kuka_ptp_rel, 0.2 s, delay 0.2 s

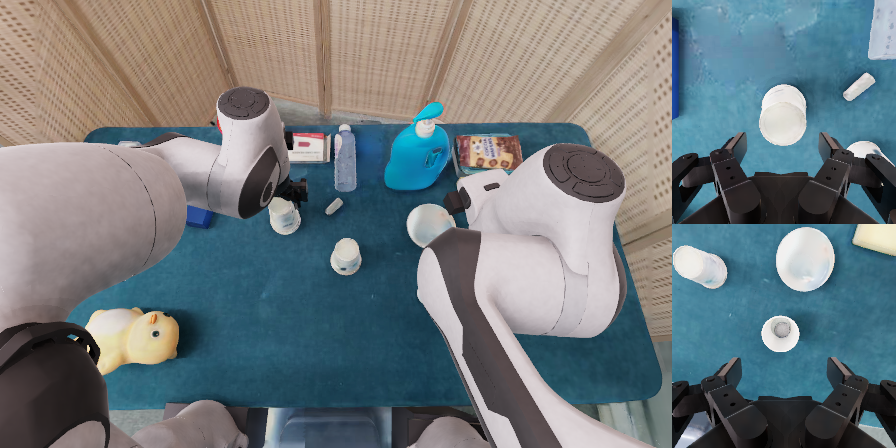R joints -5 -36 11 -161 8 126 -65, 330 -220 241, 1 0 -100, 33 -94 0, 85. L joints -27 7 13 -139 -2 145 -61, 476 138 128, 0 1 -100, 7 -100 -1, 72. Camera 153 -11 849, 37 2 -93, 6 -100 0

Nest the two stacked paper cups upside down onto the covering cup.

L: PTP_REL {A1 -0.01, A2 -0.07, A3 0.02, A4 -0.01, A5 -0.02, A6 -0.04, A7 0.00}
L: GRIP(72.4)
